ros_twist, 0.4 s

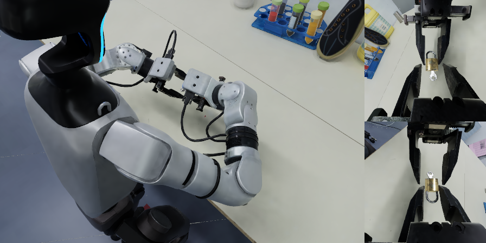R 281 8 93, 5 81 -58, 82 30 49, 23. L 271 28 96, 50 -71 -50, -85 -28 -46, 39. Camera -121 -357 669, 43 44 -79, 71 -70 0

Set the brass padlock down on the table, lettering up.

right_twist: {linear: {x: 0.000, y: 0.000, z: 0.001}, angular: {x: 0.00, y: 0.00, z: 0.00}}
right_gripper: {position: 0.000}
left_twist: {linear: {x: 0.000, y: -0.001, z: -0.001}, angular: {x: 0.00, y: 0.00, z: 0.00}}
left_gripper: {position: 0.039}
